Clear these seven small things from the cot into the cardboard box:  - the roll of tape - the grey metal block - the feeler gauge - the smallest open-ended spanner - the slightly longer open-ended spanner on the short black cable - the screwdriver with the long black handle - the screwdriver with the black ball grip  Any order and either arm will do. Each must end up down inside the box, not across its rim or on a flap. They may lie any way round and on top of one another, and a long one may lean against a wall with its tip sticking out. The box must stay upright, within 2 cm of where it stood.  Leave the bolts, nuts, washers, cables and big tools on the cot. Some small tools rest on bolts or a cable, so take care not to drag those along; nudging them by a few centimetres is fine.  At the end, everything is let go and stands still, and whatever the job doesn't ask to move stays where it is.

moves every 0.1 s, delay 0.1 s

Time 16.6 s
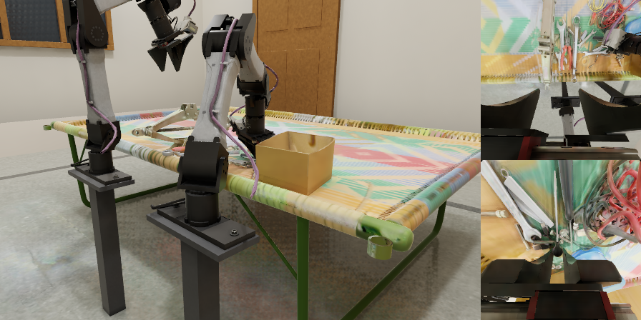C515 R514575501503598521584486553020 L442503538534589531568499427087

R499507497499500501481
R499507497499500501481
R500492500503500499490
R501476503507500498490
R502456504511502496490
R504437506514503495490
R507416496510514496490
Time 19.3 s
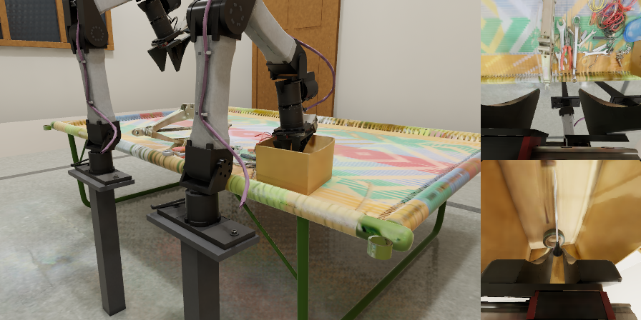C515 R528564449514599501587488451020 L442503538534589531568499427087

R503497499501503498490
R503496499501503498490
R503496499501503498490
R503496499501503498490
R503496499501503498490
R503496499501503498490
R503496499501503498490
R503496500501503498490
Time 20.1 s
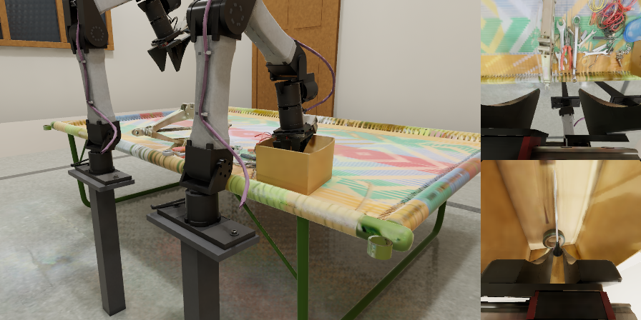C515 R528564449514599500586488450020 L442503538534589531568499427087

R503496500
R502496500
R502496500
R502496500501501499514
R502496500501501499511
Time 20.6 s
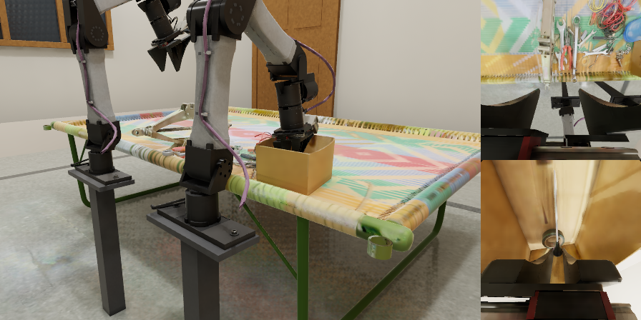C515 R528564449515599500585487449021 L442503538534589531568499427087

R502495500501501499509
R502495500
R502480501
R502464500
R505439505503500498500
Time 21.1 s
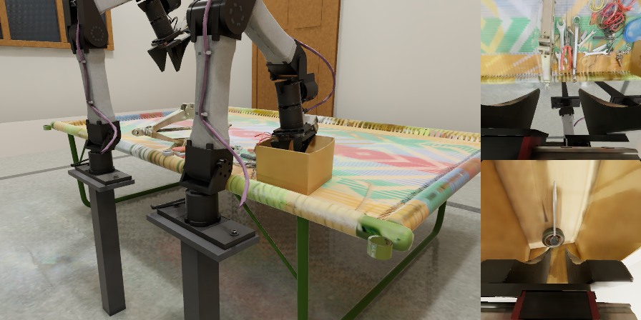C515 R527562447512599496586488450031 L442503538534589531568499427087

R508421511506500495500
R502423532509493494500
R494434549511485495500
R482460566510477498500
R475483575508473501500
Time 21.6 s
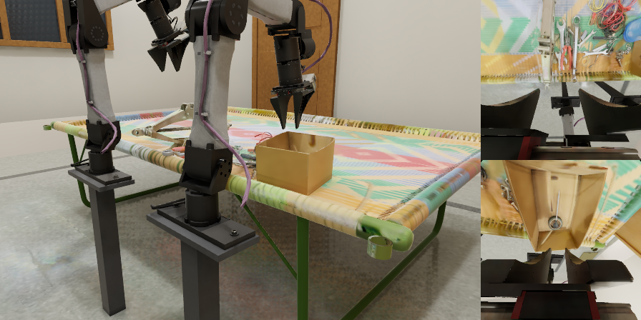C515 R527535459518598506590486458031 L442503538534589531568499427087

R471502578506469503500
R469506578506466504500
R470511578508463505500
R471516578509460506500
R471524571508457507500
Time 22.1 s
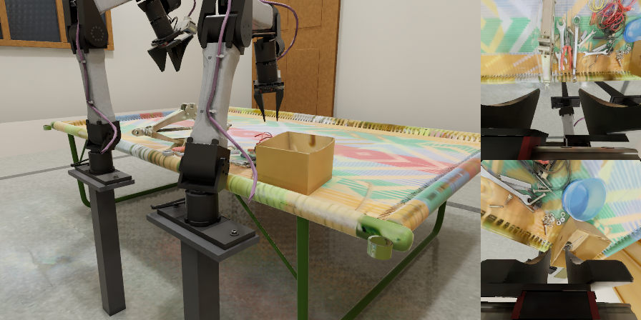C515 R516540490509598518600491498031 L442503538534589531568499427087

R471530567508456508500
R471533563507455509500
R471535563508454509500
R473535557508457509500
R474533552507460509500
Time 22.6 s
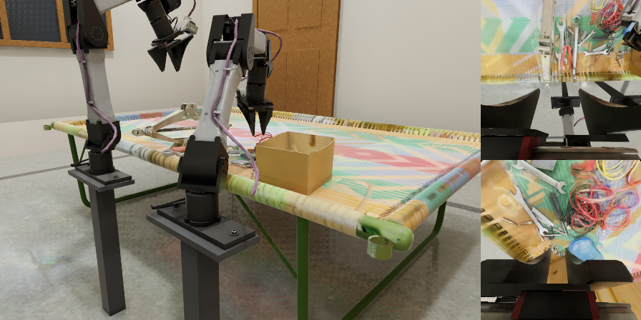C515 R509556514489597522589499546031 L442503538534589531568499427087

R479528537506470507500
R483524524505479506500
R487512514505487504500
R489503510504491504500
R489502505502493504500
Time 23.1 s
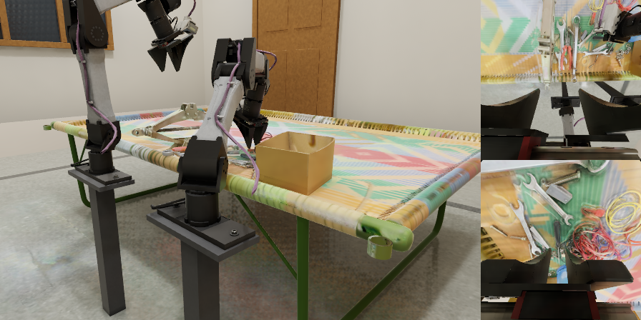C515 R506565523480595523576500565031 L442503538534589531568499427087

R490502504501495503500
R490502503501496503500
R490502503501496503500
R490502503501496503500
R490502503501496503500
R490502503501496503500
R490502503501496503500
R490502503501496503500
